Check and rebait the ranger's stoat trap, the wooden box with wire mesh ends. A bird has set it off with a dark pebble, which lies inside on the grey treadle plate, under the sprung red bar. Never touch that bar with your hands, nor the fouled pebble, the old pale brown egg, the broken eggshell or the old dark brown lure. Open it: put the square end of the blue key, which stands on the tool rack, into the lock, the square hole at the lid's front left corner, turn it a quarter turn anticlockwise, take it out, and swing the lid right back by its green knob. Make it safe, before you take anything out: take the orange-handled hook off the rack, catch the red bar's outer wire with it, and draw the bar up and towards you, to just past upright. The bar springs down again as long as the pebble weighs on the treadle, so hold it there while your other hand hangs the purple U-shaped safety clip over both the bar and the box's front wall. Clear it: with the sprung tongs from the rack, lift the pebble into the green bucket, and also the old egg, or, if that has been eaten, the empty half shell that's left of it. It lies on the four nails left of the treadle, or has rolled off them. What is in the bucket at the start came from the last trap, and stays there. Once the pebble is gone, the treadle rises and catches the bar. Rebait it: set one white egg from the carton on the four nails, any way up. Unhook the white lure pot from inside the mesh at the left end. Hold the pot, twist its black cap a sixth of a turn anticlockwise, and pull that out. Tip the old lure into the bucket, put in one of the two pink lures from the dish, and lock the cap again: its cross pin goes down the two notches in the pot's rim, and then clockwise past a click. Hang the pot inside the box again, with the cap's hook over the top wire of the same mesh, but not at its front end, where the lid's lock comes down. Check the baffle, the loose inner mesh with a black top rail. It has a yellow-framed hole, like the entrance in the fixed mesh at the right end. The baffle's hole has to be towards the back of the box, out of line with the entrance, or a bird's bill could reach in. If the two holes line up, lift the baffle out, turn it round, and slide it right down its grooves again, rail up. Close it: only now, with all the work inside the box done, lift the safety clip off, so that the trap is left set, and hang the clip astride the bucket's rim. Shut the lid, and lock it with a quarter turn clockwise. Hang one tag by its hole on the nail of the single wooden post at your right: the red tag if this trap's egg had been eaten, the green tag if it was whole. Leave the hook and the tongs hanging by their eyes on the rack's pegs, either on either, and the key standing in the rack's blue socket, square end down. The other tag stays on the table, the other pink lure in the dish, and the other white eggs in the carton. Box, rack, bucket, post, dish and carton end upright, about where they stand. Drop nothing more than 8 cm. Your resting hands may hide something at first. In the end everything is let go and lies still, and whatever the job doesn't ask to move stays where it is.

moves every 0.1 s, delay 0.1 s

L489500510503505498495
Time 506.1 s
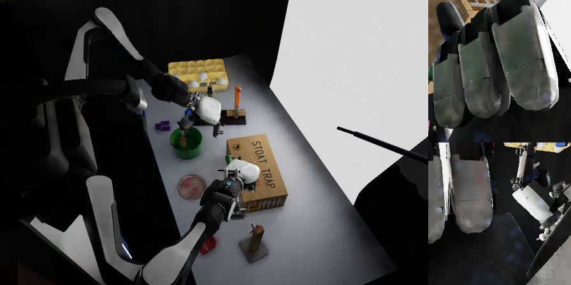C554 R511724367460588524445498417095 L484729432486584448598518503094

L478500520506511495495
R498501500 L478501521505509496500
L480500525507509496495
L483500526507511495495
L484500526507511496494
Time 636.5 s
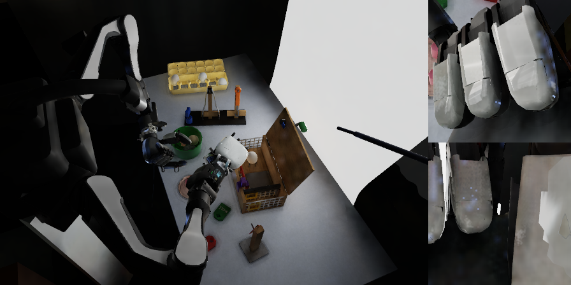C554 R496715396448550569425513435012 L472721403595529495484537408056

R490504503500503502491
R490504503500503501491
R491504503500503501491
R492503503
R494501502
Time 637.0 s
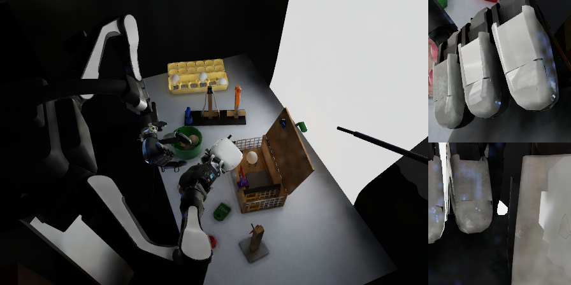C554 R493717397451550572421510440012 L472721403595529495484537408056

R497501501
hold
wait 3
L515505499
L526508498
L531509499
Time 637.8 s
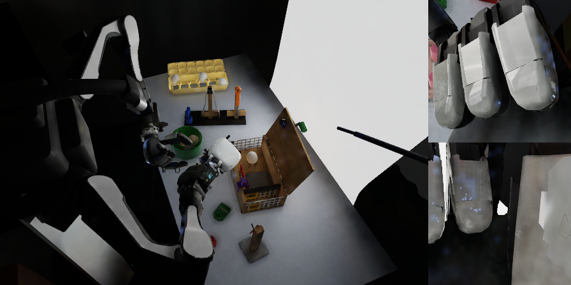C554 R492718397451549572421510439012 L476722403595530494484536408056

L521506500
L517505499
L516505499
L516505499
L514504500
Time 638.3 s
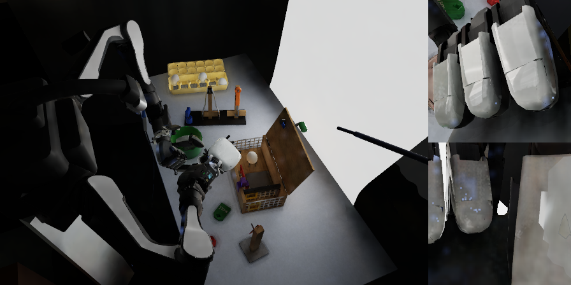C554 R492717397451549572421510439012 L484724402596529494484536408056

L510503500
L509502500
L508503501
L509503501
L509503501
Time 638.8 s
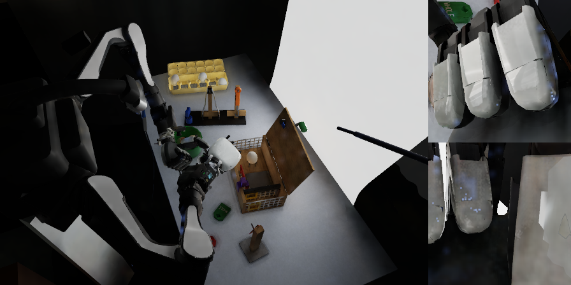C554 R492717397451549572421510439012 L488725402596529494484536408056

L509502500
L506501500
L503501500
L502501501500500501460
L502501501500500501460
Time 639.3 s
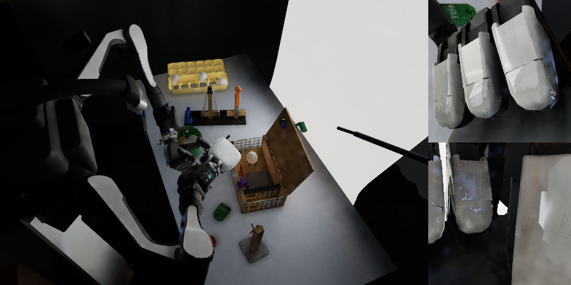C554 R492717397451549572421510439012 L490726402596529494483536408049

L502500501501500501467
L502500501500500501485
L502500501500500500486
L501500501500500500486
L501500502
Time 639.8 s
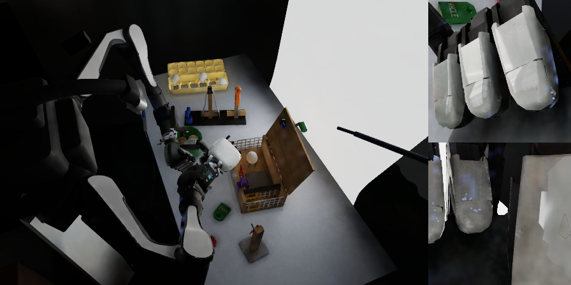C554 R492718397451550572421510439012 L490726402595529494483537409032

L501500502
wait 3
R501499499501493497491
R502499499502485494491
R504501498502483493491
R504503498502483493491 L501502500
R504503499502484493491 L501502500
R504502500502484493491 L501502500
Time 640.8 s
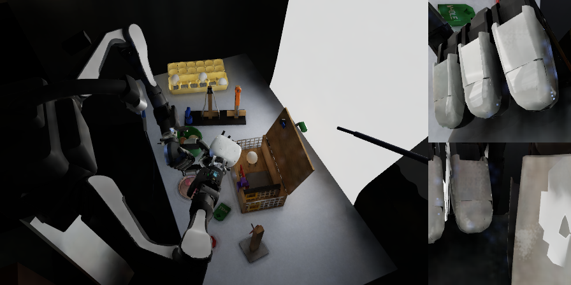C554 R492717397439553559442521421012 L490726402596529493483536408032

R504501502503484493491 L501501501
R504500503504484492491 L501500502
R504499503504483492491 L501500502
R504498503504483493491
R504498504505483493491
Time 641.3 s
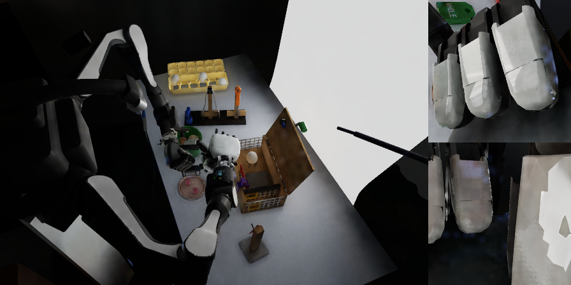C554 R492718396431560540473530409012 L490726401595530493482536408032

R504497505506483492491
R504497505506482492491 L501499502
R503497505505482492491
R502496505505482493491
R502496505505482493491
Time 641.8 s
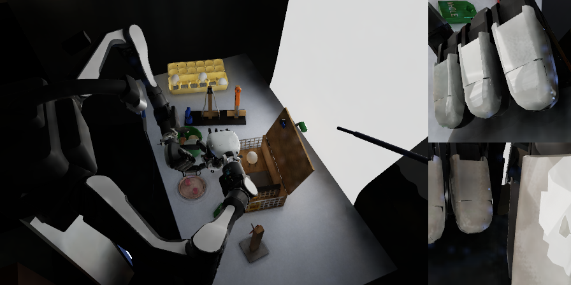C554 R492718396430568522506536407012 L490727401595530494483537409032

R501496505504489496491
R501497505503496498491
R500496502502501501491
R499495499501504502491 L499499498
R500493498500504502491 L499499498
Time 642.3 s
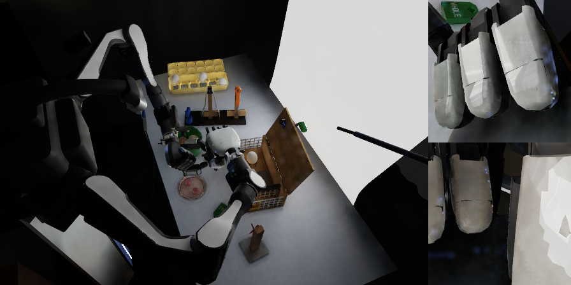C554 R493717397431570516518538409011 L491726402595530494483537408032

R500492497
R501493498
R501492498
R501492498
R501494499
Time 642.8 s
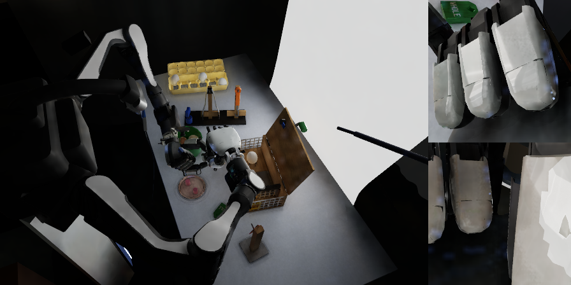C554 R493715396430569517515538409011 L490726402595529494483537409032

R501496500
R501499499
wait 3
R499497487497504498491 L486499505498498503490
R497494474493507497491 L472498511497496506490
R499494477494506497491 L475499509498497505490
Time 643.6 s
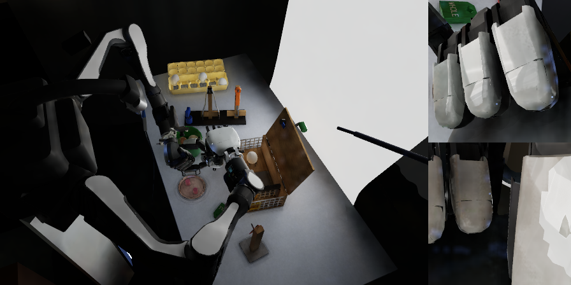C554 R492714394431570517514536408011 L488726403595532496484534408032

R498506479494508496491 L484500513497496507490
R494519477492510495491 L488499516495494509490
R489525474489509496491 L486500517496494510490
R487526472488509496491 L486501518496493511490
R487526472488510496491 L485501520495492511490
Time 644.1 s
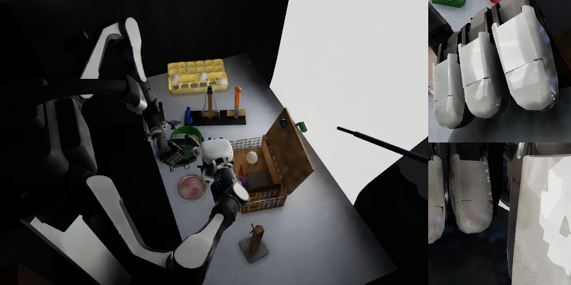C554 R489719385438577518504525403011 L480726408590544500488526404032

R487525473489508497491 L486501518495493510490
R486526472488508497491 L486501518495494511490
R486527471488509496491 L485500519494493512490
R485525472488508497491 L487499517495494510490
R484528474489507498491 L486500518495493510490
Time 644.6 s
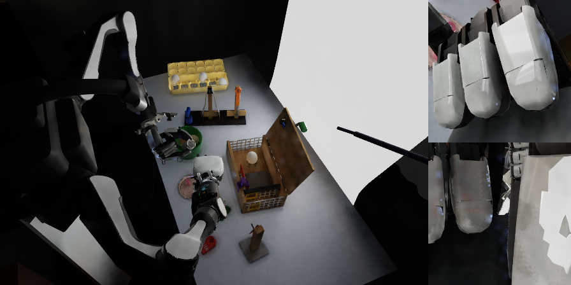C554 R485730374448584514489510401011 L473727416580560505495514401032

R485531477490507498491 L484500520495492512490
R484527481491504500491 L486501517496494510490
R485529488494501502491 L486500518495493511490
R491532494497501501491 L483501522493491514490
R494523497 L484501521494491516490
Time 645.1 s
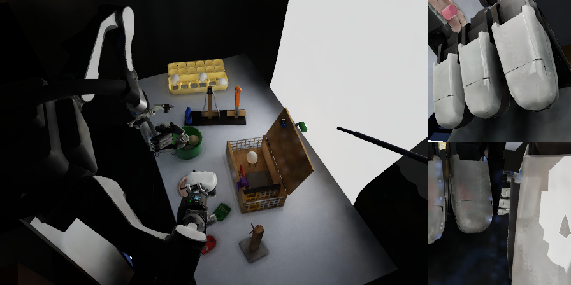C554 R482742366453588509480499402011 L466727424566575507506504400032

R494512498 L487502518495493516490
R496503500 L494503511496494517490
L498505507497495518490
L501504503498496517490
L502504503498496516490
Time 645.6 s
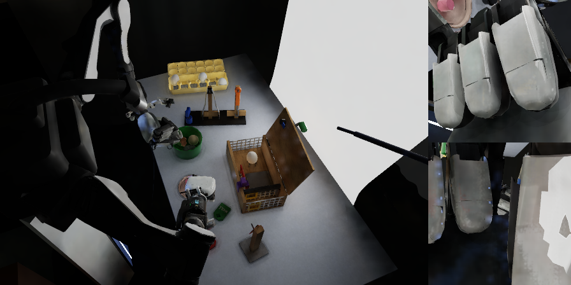C554 R480746365452587508479497402011 L461731429534594504519498402032

L503504503498496516490
L504505504498497517490
L504505504499497516490
L505505505499496515490
L505504505498495516490
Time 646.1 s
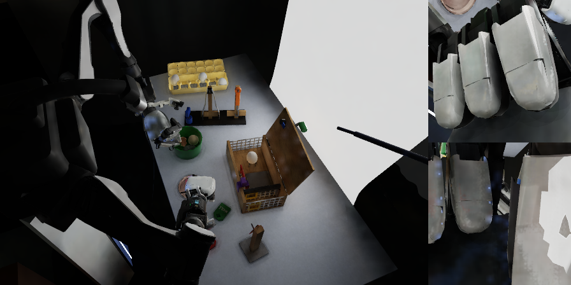C554 R480746365452587508479497402011 L461734429502600498527498404032

L505504504497496515490
L506502505496496514490
L505503505495495515490
L506503505495495514490
L506503504495495514490
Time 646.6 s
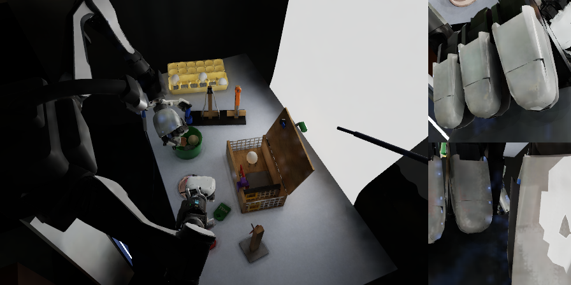C554 R480746365452587508479497402011 L461736429472595487536498407032

L505503503495495515490
L505504503494495515490
L505504503494495515490
L504505503494494516490
L504503502497497509490
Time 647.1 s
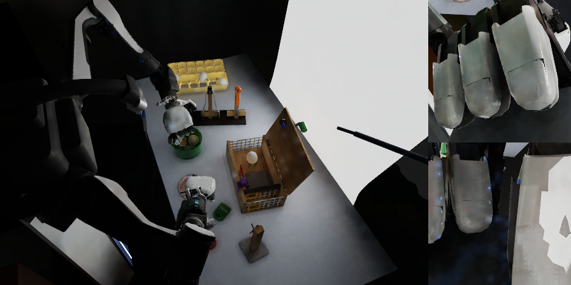C554 R480746365452587508479497402011 L461737430450583474546499411032

L504502502
hold
hold
hold
R500503500
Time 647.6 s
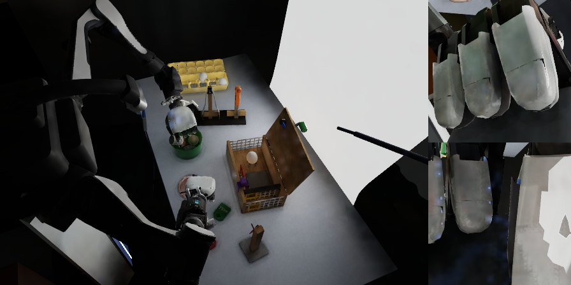C554 R480746365452587508479497402011 L462738430447580472547500412032

R500505500
R499507500
R500507500
R500507500
R500507500
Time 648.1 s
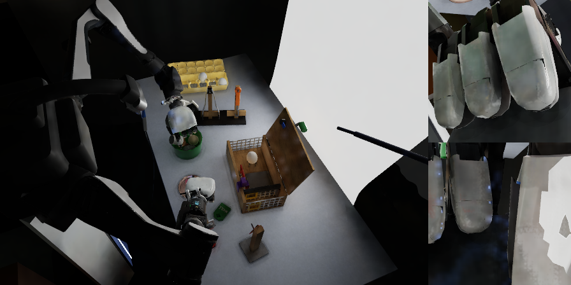C554 R480749366452587508480497402011 L462738430446580472547500412032

R500505500
R500500500
R500500500500500500491
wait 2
R500501499500500500521
R500501499500500500521
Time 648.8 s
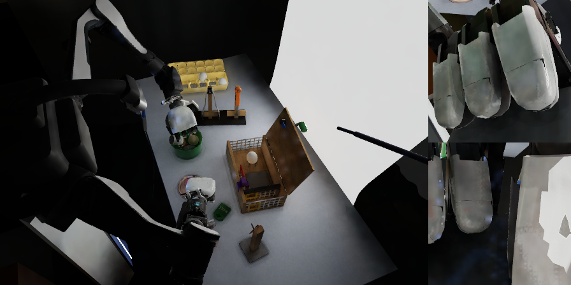C554 R480749366452587509479499402012 L462738430446580472547500412032

R500501499499500500516
R500500500499500500511
R500500500500500500508
R500500500500500500506
R500500500500500500506
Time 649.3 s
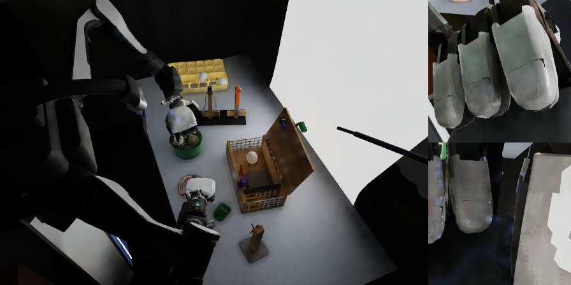C554 R480749366452587509479498402022 L462738430446580472547500412032

R500500500500500500505
R501492501500500500505 L499496500502503493490
R500484501500500500505 L499491500504506485490
R501477501500501499505 L497488500505507483490
R501475500500501499505 L496487501505507483490
R496477500499503498505 L496488501505507483490
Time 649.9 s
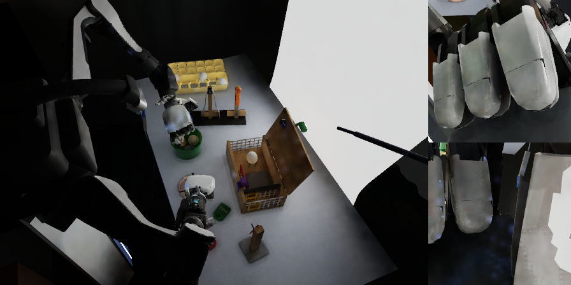C554 R479744366451587509479498402023 L463735430461590480539497408032

R492480500498505497505 L496488500505507483490
R487486502498504498505 L496488500506507483490
R485492506499504499500 L497488500505507484490
R488496508499504500500 L498490500505507484490
R489497510499503500500 L500492500505507483490
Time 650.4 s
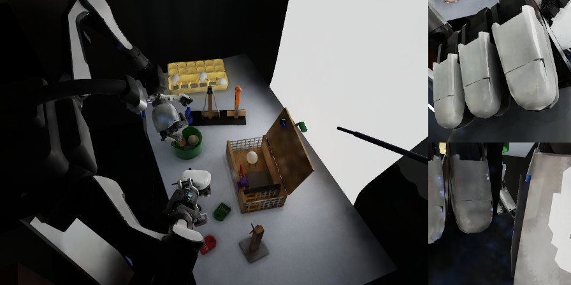C554 R477739367456589510469495405023 L463729430493600494523496403032

R490497511499503500500 L501494499505507484490
R489497512500503500500 L503496498505507484490
R489497514500503500500 L505497499505507483490
R490497515500504500500 L505498500505507484490
R491496517500504500500 L505498499504508484490
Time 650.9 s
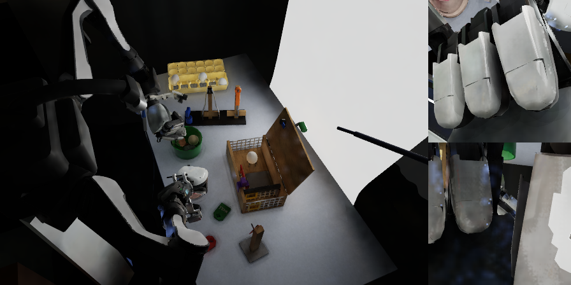C554 R474739369459591509462492408023 L466726430520598502511500401032

R491496517500504499500 L506498500505508483490
R490496520501504499500 L506499500505507483490
R489497522500506499500 L506499500505507484490
R489497524500507499500 L506499499504507484490
R489497527500506498500 L507498500505507483490
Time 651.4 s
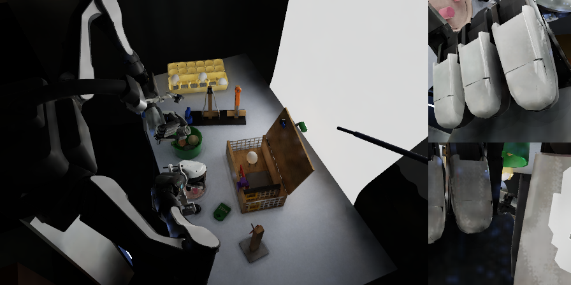C554 R473739375463592509451489413023 L469724430549587506499508400032

R489497528500506498500 L507499500505507483490
R488497529499507499500 L507499500505508483490
R490497529499507498500 L507499500505508483490
R491497530500507498500 L507499500505508482490
R493497529499507498500 L507498499505508482490
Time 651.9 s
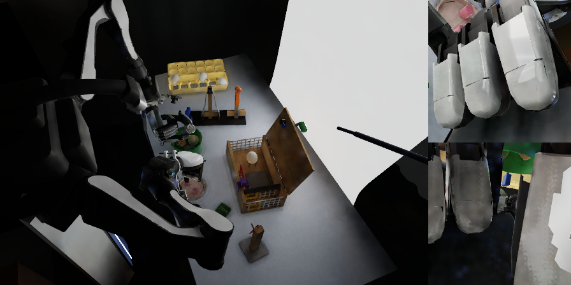C554 R470738384468594509439487422023 L473723430574567505489519402032

R496498527498507498500 L508498499505508483490
R501501523500505497500 L508498499504507484490
R504505518501503498500 L507498500503505486490
R504508510499503499500 L505499499503504489490
R504506505 L503499499502503493490
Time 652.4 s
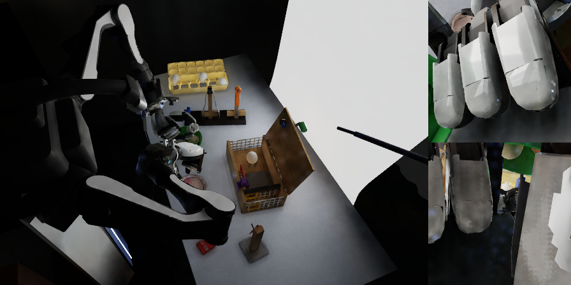C554 R471740392472596509430487429023 L477722430589545500485530406032

R502505504 L503499499502503493490
R500506502 L503498499502503492490
R500508501 L503498499502504492490
R500508500 L503498499502504492490
R500508500 L503498500502503492490
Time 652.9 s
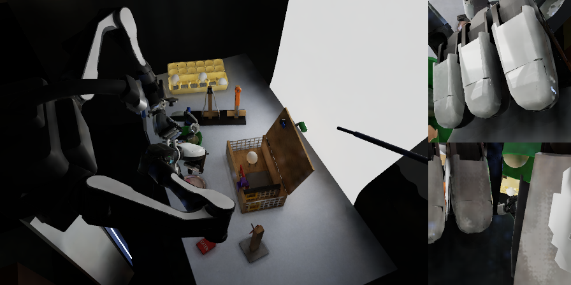C554 R472742393473596509430487430023 L478721430593536497484534407032

R500507501 L503498500502502494490
R499504500 L501498499501501497490
L500498499
hold
hold
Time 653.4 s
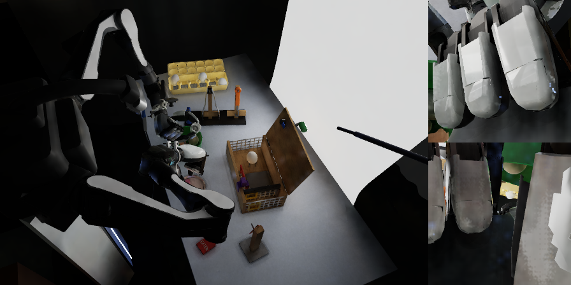C554 R472744393473596509430487430023 L479721430595532495484536408032

hold
hold
hold
hold
hold
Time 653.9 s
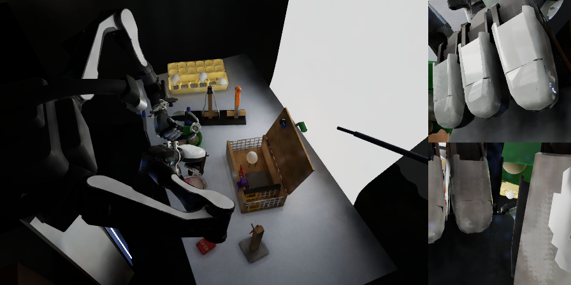C554 R472744393473596509430487430023 L479721430595530495484537408032

R500503500
R501506500
R500507500
R500507499
R500507500
R500506500
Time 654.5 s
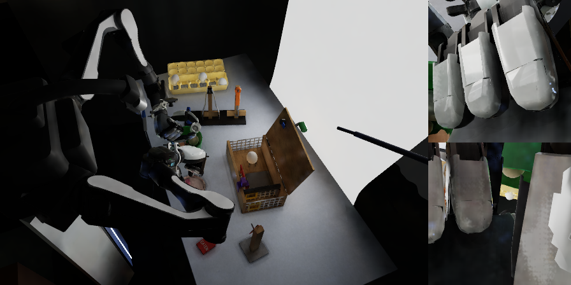C554 R472746393473596510430487430023 L479721430595530495484537408032

R500507500
R500508500
R500507499500501500500
R500507499
R500507499
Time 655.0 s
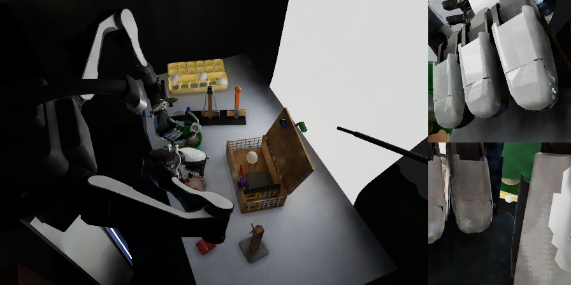C554 R472749394473596510429487430023 L479721430595530495484537408032

R500506499
R500507499
R501508500
R500507499
R500504499
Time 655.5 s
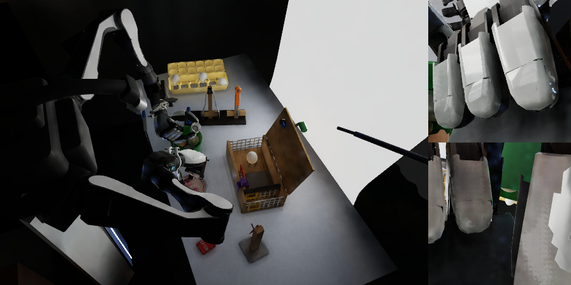C554 R472752394473596510429488431023 L479721430595530495484537408032

hold
hold
hold
R501500500500500500480
R500500500500500500480
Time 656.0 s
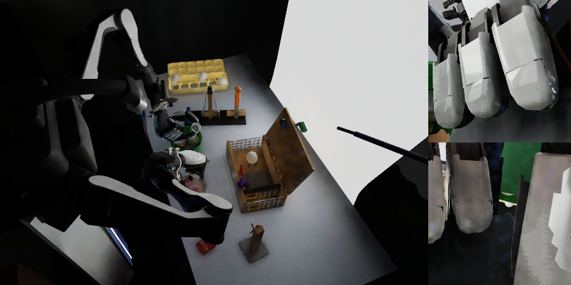C554 R472753393473596510429487431022 L479721430595530495484537408032

R500500500500500500487
R501500500500500500494
R501500500500500500494
R501500500500500500494
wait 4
R502485500 L504502490
R503470501501500501490 L508504481
R504473503 L506503483
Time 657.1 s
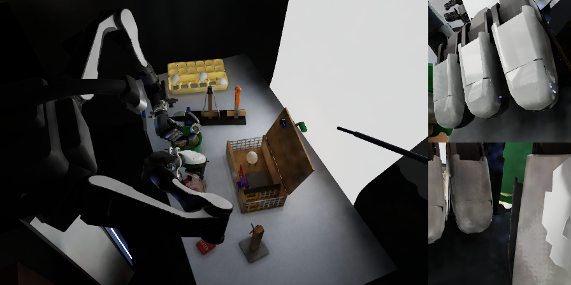C554 R471749393470595508430484431015 L480721427596529496484538409032

R512470504506501499490 L505503484
R516468500508501501490 L506504483
R518469499508501501490 L507504484
R524467498509501501490 L506504483
R526466497510502503490 L507505482
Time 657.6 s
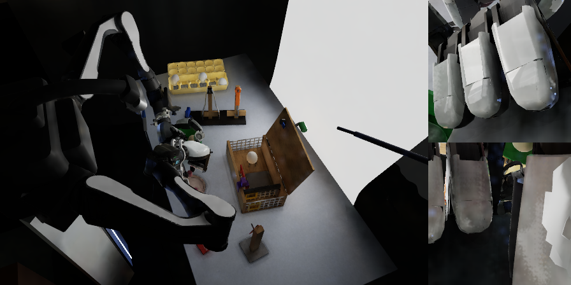C554 R476737394467593519431490429015 L483722420596529495484538409032

R527467497510502502490 L507504482
R530466497510502502490 L506504482
R529465496510502503490 L507504482
R528466497511502502490 L507504482
R528469498510503501490 L506504483
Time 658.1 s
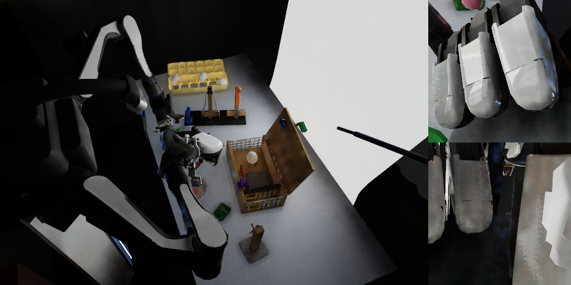C554 R485722395461586533431497427015 L486724413596529495484538409032

R525475498509503502490 L505504484
R522478499508502501490 L505504487
R519482498506502501490 L504503489
R514487498505502501490 L503502492
R509496501503501500490 L504502491
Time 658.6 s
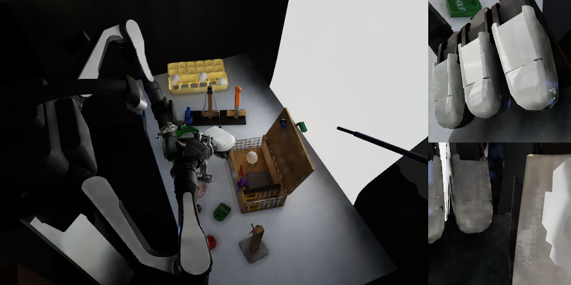C554 R492714395458580543431502428015 L488725407596529495484538409032

R505503502 L504502491
R501506502 L504502491
R498507503501500501490 L503502492
R498507503 L503502493
R499508502 L503502493
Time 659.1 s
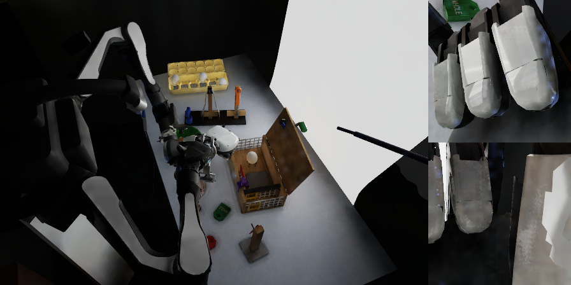C554 R494714396458578546430504429015 L489726404596529495484538409032

R499507502 L503502493
R499505502 L503502495
R499503501 L502501498
hold
hold
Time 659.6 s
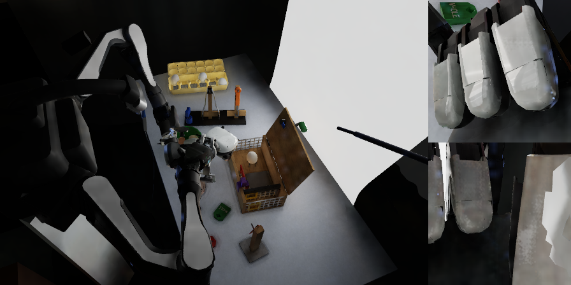C554 R493716397458578546430504429015 L490726402596529495484537409032

hold
R500502501
R499505502
R499507502
R498508502
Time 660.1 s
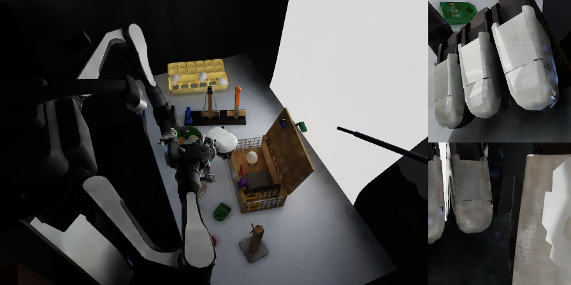C554 R493717397458578546430504429015 L490726402595530495484537408032

R498505501
R499503501
hold
hold
hold
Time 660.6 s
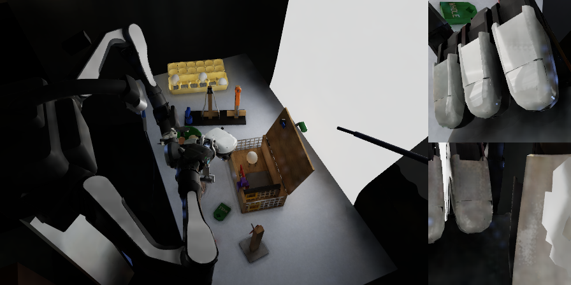C554 R493719398458578546430504429015 L490726402595530495484537408032

hold
R500500500500500500518
R500500500500500500518
R500500500500500500513
R500500500500500500509
R500500500500500500507
R500500500500500500506
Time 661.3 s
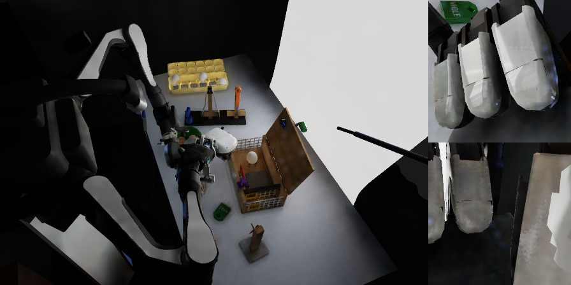C554 R493719398458578546430504429022 L490726402595530495484537409032

R500500499500500500505
R500500499500500500505
R497493486503499496505
R495486474506498492505
R496491472503499494505
R494505467498497495505
R491512465497494494505
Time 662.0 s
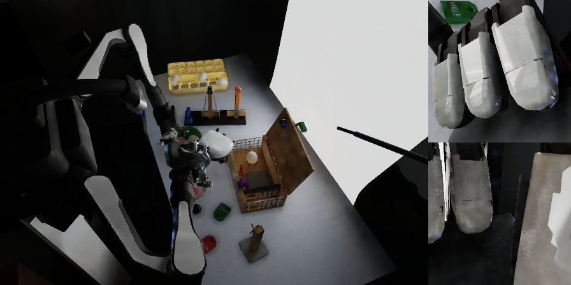C554 R491715392463578550434515427022 L490726402595530495484537409032

R489515466495494496505
R489519464492492498505
R489519464491489497505
R493518467491492497505
R495521468490491498500
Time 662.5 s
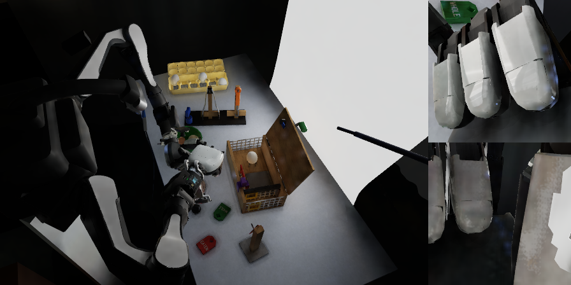C554 R485720380461583539449516415023 L490726402595530495484537409032

R494524469490487499500
R497520475492491499500
R500522479492493500500
R498523485494491501500
R497524487494491502500
